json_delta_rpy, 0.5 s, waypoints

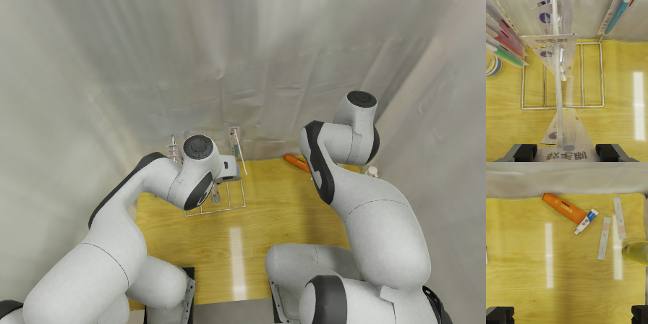R 329 -348 347, -2 0 -100, 3 -100 0, 78. L 278 50 314, 12 1 -99, 8 -100 0, 40. Camera -91 -42 1126, 48 -2 -88, -5 -100 -1

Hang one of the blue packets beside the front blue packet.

{"right": {"position": {"x": -0.1, "y": 0.0, "z": 0.0}, "rotation": {"roll": 0.1, "pitch": 0.0, "yaw": 0.1}}, "left": {"position": {"x": -4.6, "y": -129.8, "z": 1.5}, "rotation": {"roll": -0.3, "pitch": -0.7, "yaw": 1.4}, "grip": 0.46}}
